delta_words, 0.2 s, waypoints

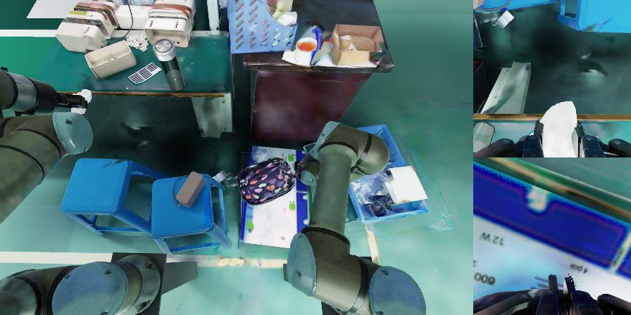R 362 1343 468, -13 99 -5, 28 -1 -96, 10. L -464 535 407, 1 87 50, -100 0 2, 30. Camera 1531, -1 91 41, 100 1 0

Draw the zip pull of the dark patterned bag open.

R right 3 up 1 near 3 tipaway 0 close 10 L left 1 near 1 tipaway 0 close 30
